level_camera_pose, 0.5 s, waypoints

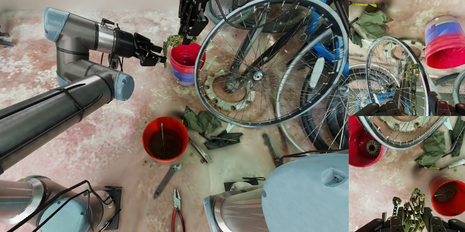R 40 303 428, -22 97 -8, 32 0 -95, 35. L -36 389 446, 82 50 28, -32 0 95, 48. Camera 743, 3 89 45, 100 -3 0
R510576357478597492532500405035 L491597362582550528468500595048

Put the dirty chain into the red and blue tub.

R510576357478597492532500405000 L496600363582550528468499595048
